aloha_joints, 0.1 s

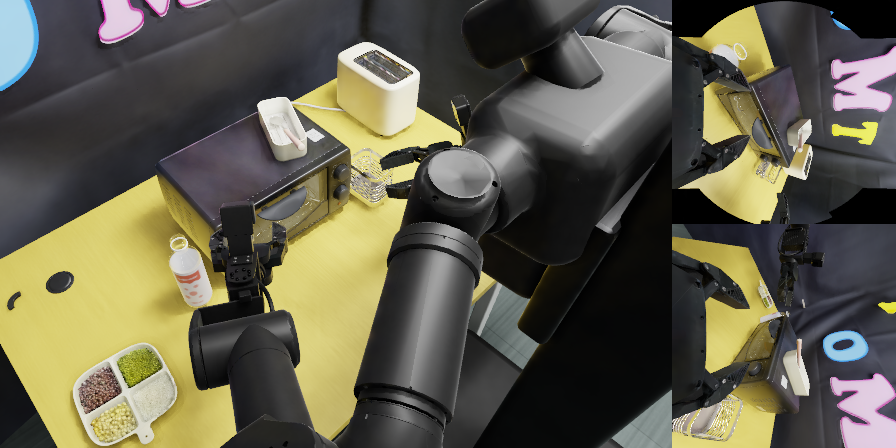R joints -10 -69 67 -139 -45 -7 -18, 298 -6 198, 58 77 -25, 75 -63 -21, 96. L joints 80 61 46 -137 52 1 -9, 351 275 215, 75 -52 -41, -58 -82 0, 83. Camera -193 561 927, 48 -44 -76, -68 -74 0
[1.397, 1.059, 0.804, -2.387, 0.916, 0.023, -0.164, 0.77, -0.178, -1.213, 1.168, -2.421, -0.789, -0.129, -0.322, 0.89]

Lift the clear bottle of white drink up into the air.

[1.341, 1.072, 0.708, -2.136, 0.873, -0.132, -0.343, 0.78, -0.353, -1.341, 1.079, -2.525, -0.898, 0.096, -0.130, 0.89]
